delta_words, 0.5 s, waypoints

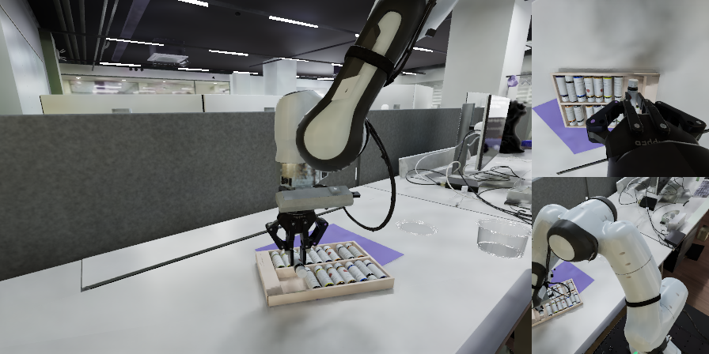R 60 306 518, 0 100 -2, -99 0 -17, 22. Camera 383, -1 23 97, 100 3 0

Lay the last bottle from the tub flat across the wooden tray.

R left 1 down 12 away 1 tipaway 0 close 22
